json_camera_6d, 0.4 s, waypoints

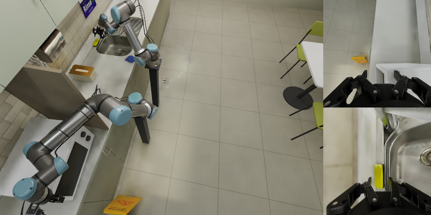R -751 -824 1842, -52 32 79, 83 40 38, 58. L -598 507 860, -18 60 78, -98 -19 -8, 88. Camera 1293, 0 -49 -87
{"right": {"position": [-0.751, -0.824, 1.842], "rotation": [0.191, -0.858, 0.477, 0.832, 0.399, 0.384], "gripper": 0.058}, "left": {"position": [-0.598, 0.507, 0.860], "rotation": [-0.093, 0.776, -0.624, -0.979, -0.185, -0.084], "gripper": 0.088}}

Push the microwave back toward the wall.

{"right": {"position": [-0.751, -0.824, 1.843], "rotation": [0.193, -0.858, 0.477, 0.832, 0.401, 0.384], "gripper": 0.058}, "left": {"position": [-0.613, 0.507, 0.861], "rotation": [-0.092, 0.777, -0.623, -0.980, -0.183, -0.083], "gripper": 0.088}}
